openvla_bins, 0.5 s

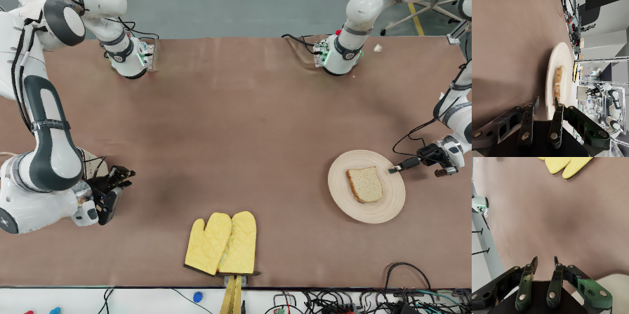R -379 76 801, 31 -17 94, -44 85 30, 38. L 638 57 923, -83 46 33, -44 -15 -88, 36. Camera 938, -2 -33 -94

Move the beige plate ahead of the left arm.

128 128 128 128 128 128 115 166 102 100 130 128 128 107
